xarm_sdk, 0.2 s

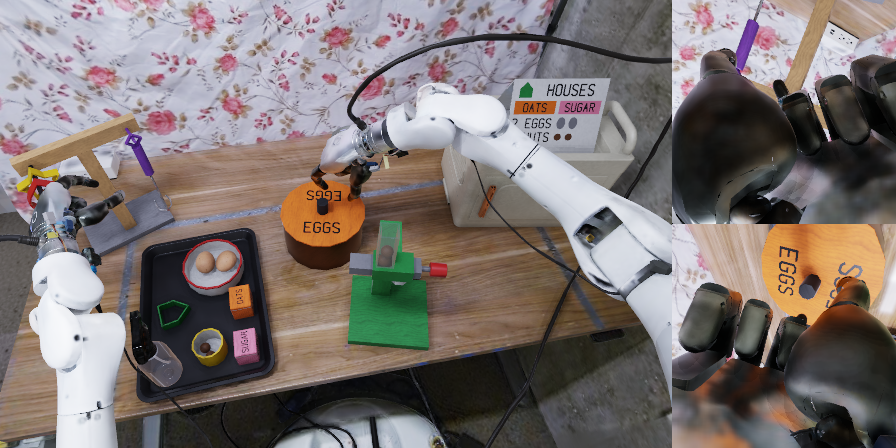R 637 -5 215, 0 -1 -100, -68 -73 1, 50, tips -3 -141 241, -2 -203 242, 9 -149 145, 31 -153 139, 49 -153 126. L 653 443 274, 72 -44 -53, 52 85 0, 49, tips -37 143 228, -36 203 226, -17 158 128, 3 162 122, 21 171 111. Camera 48 100 885, 60 -10 -80, -16 -99 0
right.set_servo_cartesian([637.4, -5.2, 215.2, 179.4, -0.4, -43.0])
right.set_gripper_position(444)
right.move_thumb(-3.0, -141.4, 241.4)
right.move_index(-2.0, -203.4, 242.2)
right.move_middle(9.1, -149.2, 144.8)
right.move_ring(30.7, -152.5, 138.6)
right.move_little(49.4, -152.6, 126.0)
left.set_servo_cartesian([653.5, 442.9, 274.3, -180.0, 58.0, 148.5])
left.set_gripper_position(439)
left.move_thumb(-37.3, 142.5, 228.4)
left.move_index(-36.1, 202.8, 226.1)
left.move_middle(-16.9, 158.5, 127.7)
left.move_ring(3.2, 161.9, 121.8)
left.move_little(20.6, 170.8, 110.8)

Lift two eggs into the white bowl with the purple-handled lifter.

right.set_servo_cartesian([637.2, -5.3, 221.3, 180.1, -0.3, -43.0])
right.set_gripper_position(468)
right.move_thumb(-2.9, -141.7, 241.4)
right.move_index(-1.9, -203.2, 242.2)
left.set_servo_cartesian([653.5, 442.9, 274.3, -179.9, 58.0, 148.6])
left.set_gripper_position(463)
left.move_thumb(-37.3, 142.6, 228.4)
left.move_index(-36.0, 202.7, 226.1)
left.move_middle(-16.9, 158.4, 127.7)
left.move_ring(3.3, 161.9, 121.9)
